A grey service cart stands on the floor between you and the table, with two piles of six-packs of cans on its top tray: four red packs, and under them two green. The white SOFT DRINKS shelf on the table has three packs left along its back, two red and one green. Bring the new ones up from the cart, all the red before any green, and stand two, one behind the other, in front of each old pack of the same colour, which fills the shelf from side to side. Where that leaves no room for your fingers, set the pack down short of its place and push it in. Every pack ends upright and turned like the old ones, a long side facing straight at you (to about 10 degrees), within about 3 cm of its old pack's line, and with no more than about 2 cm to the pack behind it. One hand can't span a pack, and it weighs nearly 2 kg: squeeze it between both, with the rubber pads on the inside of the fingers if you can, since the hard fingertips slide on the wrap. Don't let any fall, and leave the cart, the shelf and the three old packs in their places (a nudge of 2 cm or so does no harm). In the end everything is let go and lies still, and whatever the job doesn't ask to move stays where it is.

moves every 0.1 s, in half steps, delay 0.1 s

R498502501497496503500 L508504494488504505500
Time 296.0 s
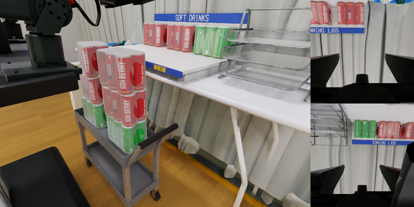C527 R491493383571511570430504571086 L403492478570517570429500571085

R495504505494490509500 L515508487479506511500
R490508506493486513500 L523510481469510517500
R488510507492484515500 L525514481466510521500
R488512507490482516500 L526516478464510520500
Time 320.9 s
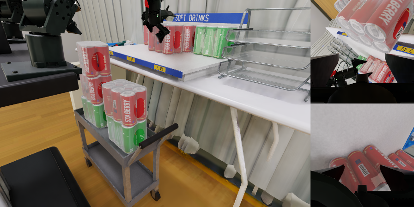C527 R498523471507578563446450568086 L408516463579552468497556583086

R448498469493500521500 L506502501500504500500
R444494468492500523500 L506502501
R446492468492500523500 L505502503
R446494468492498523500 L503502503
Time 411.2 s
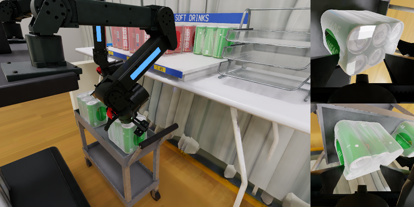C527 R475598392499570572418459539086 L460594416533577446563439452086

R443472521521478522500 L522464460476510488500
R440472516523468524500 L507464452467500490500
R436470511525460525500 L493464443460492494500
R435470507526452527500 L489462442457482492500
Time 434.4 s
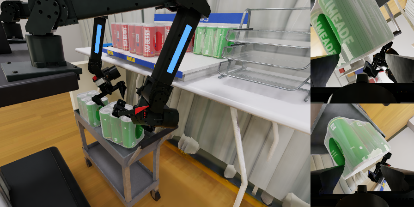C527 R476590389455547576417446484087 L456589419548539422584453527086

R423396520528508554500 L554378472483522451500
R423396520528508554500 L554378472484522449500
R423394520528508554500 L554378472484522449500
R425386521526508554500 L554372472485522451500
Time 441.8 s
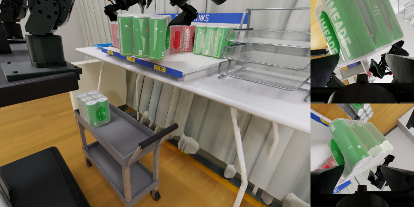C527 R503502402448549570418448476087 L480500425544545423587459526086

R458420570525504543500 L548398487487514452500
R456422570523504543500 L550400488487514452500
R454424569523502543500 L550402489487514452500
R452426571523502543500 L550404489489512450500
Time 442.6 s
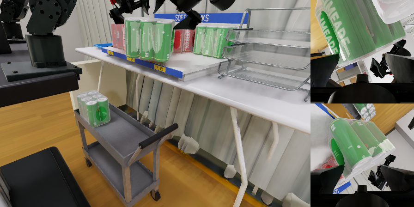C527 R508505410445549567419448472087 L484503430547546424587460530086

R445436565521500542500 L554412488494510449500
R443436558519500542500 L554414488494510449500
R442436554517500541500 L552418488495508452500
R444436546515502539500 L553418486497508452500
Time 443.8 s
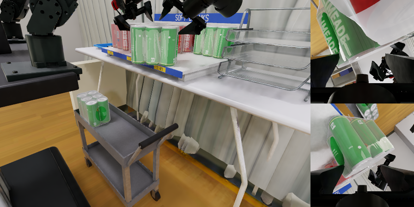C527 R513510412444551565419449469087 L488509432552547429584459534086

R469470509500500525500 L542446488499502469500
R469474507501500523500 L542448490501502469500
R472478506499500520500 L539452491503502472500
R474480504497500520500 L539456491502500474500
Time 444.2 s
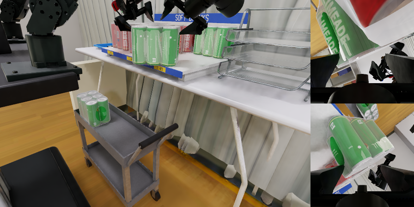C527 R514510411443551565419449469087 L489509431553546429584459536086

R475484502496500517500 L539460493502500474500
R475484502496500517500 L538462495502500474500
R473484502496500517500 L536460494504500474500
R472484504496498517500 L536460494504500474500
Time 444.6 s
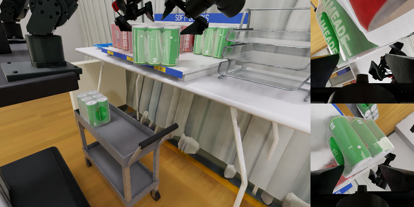C527 R515510411444551565419449470087 L489509431554545429583458537086

R472484504496498517500 L534462496504500476500
R470484503496498517500 L534462496506502477500
R470486503498498518500 L534462496506502477500
R470484503498498518500 L534462496506502477500
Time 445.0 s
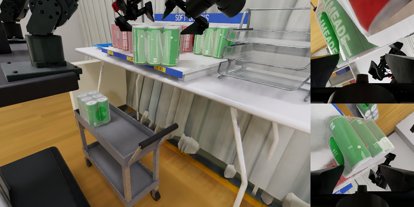C527 R515509411444551565419449470087 L489509431554545429583458537086

R470484505498498518500 L534462496506502477500
R470484505496500517500 L534462496506502477500
R471486501498502518500 L537456492513502470500
R474488496498504518500 L541452491523504466500
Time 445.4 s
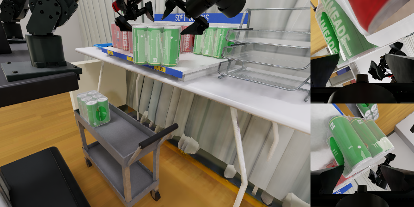C527 R515510411444550566419449470087 L489509431554545429583458537086

R475488492498506518500 L546448487535506459500
R478490488498508516500 L549444483542508455500
R478492488498510516500 L552440480545510449500
R478492490498510516500 L552438480544510447500
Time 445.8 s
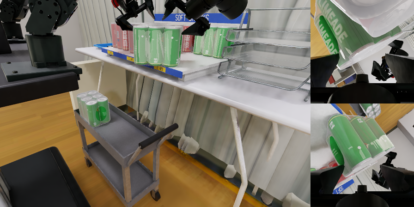C527 R515510409448547571418450473087 L491508429555552435581447525086

R478492490500508516500 L554436480542510446500
R478492490500508516500 L555432478540512444500
R477488492502514517500 L555432476537518443500
R478488497502518517500 L558432473535524441500
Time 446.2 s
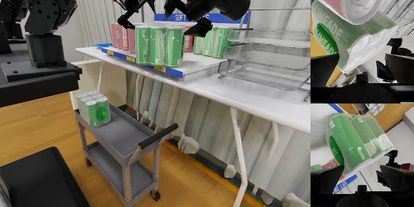C527 R516510406454544577416451477087 L492506427558559444574433506086

R480484499504520517500 L557432469531528440500
R481482502506520518500 L556430464529530439500
R481478504508518516500 L553432459525534438500
R480474507512518517500 L550432455523536438500
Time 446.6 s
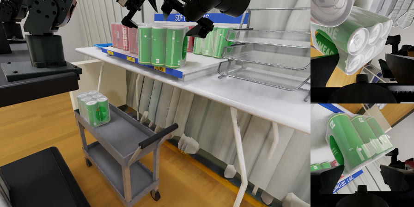C527 R517510403465543583413453488087 L495505426560560447562423483086

R482476508512516517500 L546436456520532443500
R482476508513512515500 L541442459517528448500
R490482506508508510500 L535456474511518462500
R498488501502504507500 L530470487506508475500
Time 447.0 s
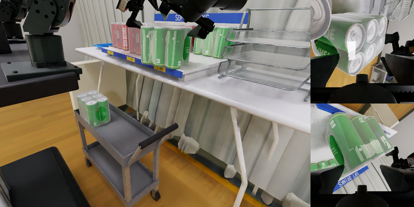C527 R518510401474542587412453496087 L497504425562559448548419466086

R502492499501502504500 L518486494503504486500
R505496495500502502500 L508504502503500497500
R510498492498502501500 L501506506
R515498489 L497508514504498499500
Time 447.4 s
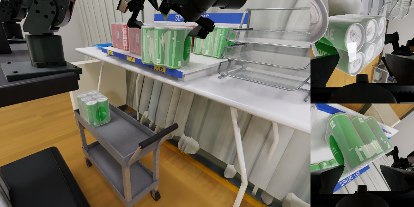C527 R518510401475543587412452498087 L497504425563558448546419464086

R513492487492502498500 L479514526500498508500
R509486490485504494500 L465514533499498514500
R502478492479506493500 L449518539493498519500
R499474494477508492500 L442522535491498520500
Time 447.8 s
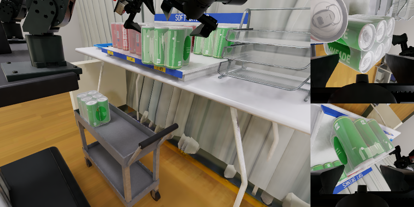C527 R519509399477549584412453503086 L492507430559563449552422464086

R499476494477508494500 L445522530489498520500
R498478493477508492500 L445524530489496518500
R494478492477510492500 L441526529489494518500
R492478492477512492500 L439528530489492518500
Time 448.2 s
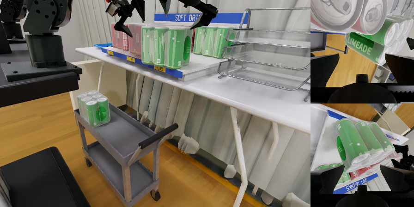C527 R518505397484562577410459514086 L481512437552567447563428471086

R497484495485510494500 L462516520493496511500
R493488494485510494500 L463518516492494508500
R490488491484512490500 L455524518492490508500
R488482491481512487500 L443532521491488512500
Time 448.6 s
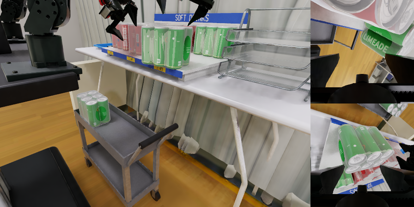C527 R515503396490572569410465524086 L471517441548569446571433477086

R497484495488510491500 L464520520494490509500
R491492494488510489500 L467522517492490506500
R482496491485512486500 L455530518491488510500
R477492492483514484500 L445538522491486512500
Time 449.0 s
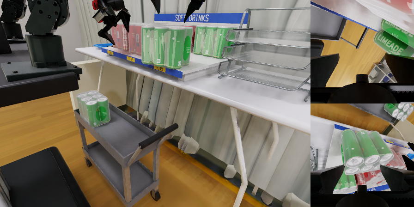C527 R511502394499579562409473532086 L461523445547571447577438485086

R491492496491512487500 L467522517494490507500
R491500494493514486500 L470522515492490506500
R485508492492516482500 L460530519491488510500
R483508492493516480500 L449538523491486512500
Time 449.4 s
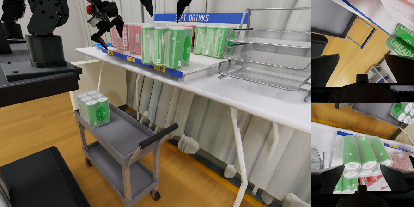C527 R505503392509583554410483541086 L453529449546572447582443494086

R495520497499518477500 L449542525490484514500
R500532500504520476500 L449544523490486514500
R507522504505516479500 L463534518491490510500
R512526511512514478500 L463534516492488508500
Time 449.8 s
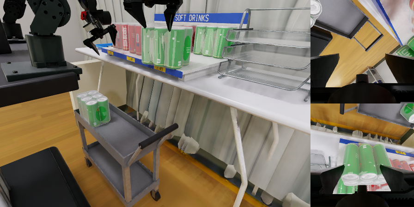C527 R500510390523583550413494549086 L443537454544573448587452506086

R508542516516514475500 L457538516491486510500
R509528514513512481500 L468530513494490509500
R507516522515514479500 L470534515494490509500
R495524528519514474500 L458544519493486513500
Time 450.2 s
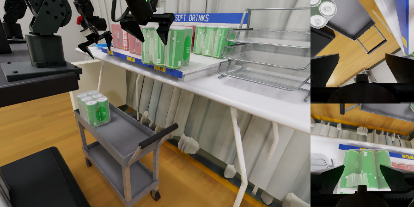C527 R498521391534578552417500555086 L436544458543573448589458515086

R497516520515512481500 L466534512493488511500
R501498521517514480500 L468536513495486511500
R493498527522516477500 L461546515495482511500
R495498519516514483500 L466538512495486511500
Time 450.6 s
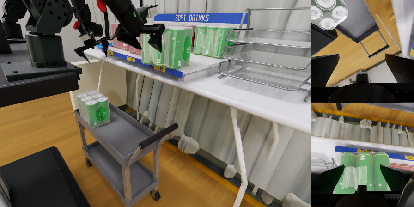C527 R494528393545571555420504560086 L429551460543574449590464524086

R505486520521516482500 L468540513497484512500
R503488521523518481500 L462550513497480514500
R504490515520516486500 L467542510497484514500
R510480517522518485500 L469542511497482512500
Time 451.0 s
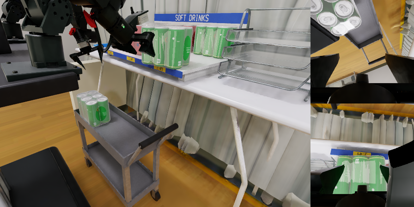C527 R490531395554563556425505566086 L422559463543576451589472535086

R506480516524520485500 L462550511497478514500
R507482512519516488500 L467540508499482512500
R520478517517512490500 L480526507500488508500
R525480523512508493500 L484524506498488508500
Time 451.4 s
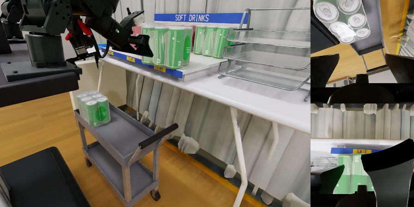C527 R489531397562555557431503572086 L416566465543579455587479545086

R531484526510506494500 L478526505498488510500
R535486527507504496500 L481524504498490508500
R534488529505502497500 L483522504498490508500
R532488530 L481522504496490507500
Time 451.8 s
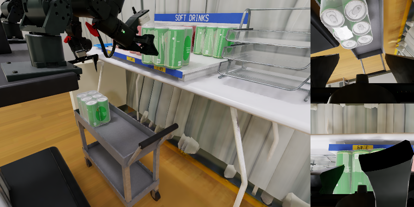C527 R494530401564551557433501574086 L413571466542580457585482550086

R530486528505500497500 L481520504496492507500
R535474533510502492500 L483520504496492507500
R553462546513504489500 L483520504499492506500
R569454556515504487500 L483520504499492506500
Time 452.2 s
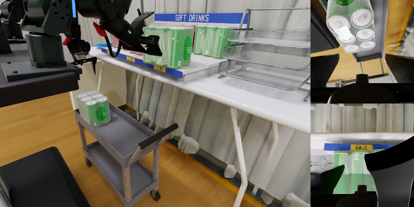C527 R497531405562553557431501573086 L410574467541581458582486555086

R556456540513506487500 L489514502499494506500
R559464537511508488500 L489512502497494505500
R569470548511506490500 L485516503497494505500
R565468547511506490500 L485514501497494505500
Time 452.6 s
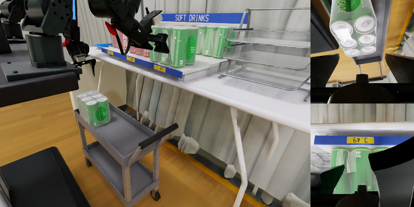C527 R503530410563551559432500573086 L408577468541582459581488557086

R565468547509504490500 L486514499497494505500
R570472552506504491500 L485516501497494505500
R561470546508502492500 L487514501497494505500
R561470546508502492500 L487516501497494505500
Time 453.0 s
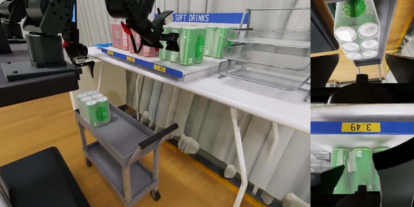C527 R514529419564550558433500574086 L405580469540582459579491561086

R565474553508502492500 L485518503497494505500
R559472547508502492500 L485514501497494505500
R556470542508502492500 L486514499497494505500
R554474542506502491500 L486514499497494505500
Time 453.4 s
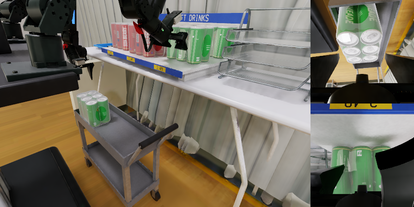C527 R523530426564550558433500574086 L403582470540583460577494564086

R556472542508502492500 L485514501497494505500
R542472531508502492500 L490510500
R537472525508502492500 L490510498497496503500
R537472525508502492500 L488512497497496505500
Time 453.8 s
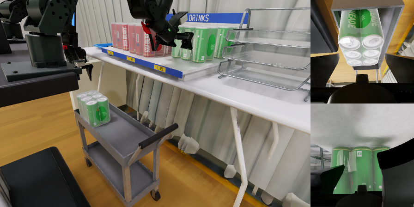C527 R528530431564551558433500574086 L401584471539583460575496566086

R537472525508502492500 L488512499497496505500
R534472523508502492500 L490510498497496505500
R530472520508502492500 L491506494
R528474519508502492500 L489508493497498503500
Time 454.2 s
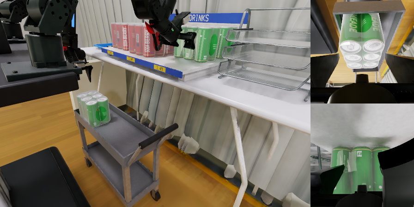C527 R531530434564550558433500574086 L400586472539583461574497567086

R528474519506502491500 L488510497495496503500
R530474520506502491500 L486512499495496505500
R529472517508502492500 L488512497497496505500
R525472514508502492500 L492508492
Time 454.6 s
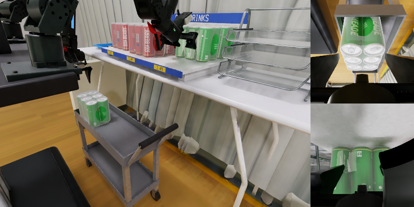C527 R533530436564551558433500574086 L399588472538584460573499569086

R522472512508502492500 L494504492
R520474511508502492500 L495502495
R520474511508502492500 L497500495
R520474511508502492500 L497500495
R520474511508502492500 L498502493
R520474511508502492500 L497500495
R520474509508502492500 L499500496
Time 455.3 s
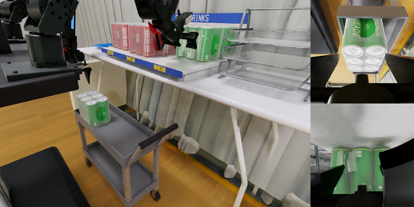C527 R533530436564550558433500574086 L398589472538584460572500569086

R520472509508502492500
R520472511508502492500
R520474511508502492500
R520474511508502492500
R512478495508502494500 L500522500498500500468
R503484478509502496500 L500542500498502500468
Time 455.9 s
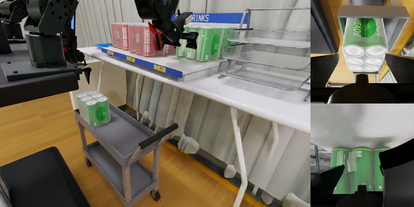C527 R533530436564550558433500574086 L398589472537584460572501569079

R493492461508502500500 L502558500500502500482
R484496457506502501500 L506566501
R484492455505502503500 L508562500502502499500
R486488455505504503500 L509554498
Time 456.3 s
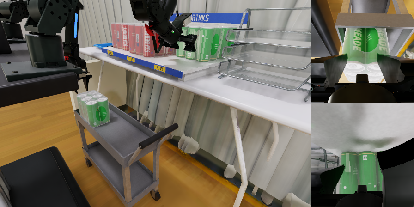C527 R530531427564551558434498575086 L398601471536583458573502568055

R489486454505504503500 L513540497
R487486454505504503500 L514530493500502498500
R491482453503504503500 L520514486497502495500
R493480453503504503500 L524504479496500493500
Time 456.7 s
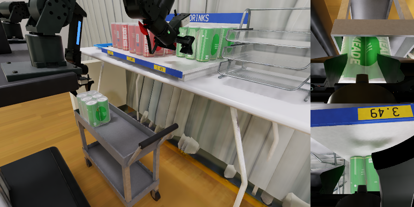C527 R526532418562554556435495576086 L399608470536584458574502568055

R493488453503502503500 L529492466490498489500
R491498451501498504500 L538484454485498486500
R493504453501494504500 L552478439483498484500
R494506455503490505500 L561476426482496481500
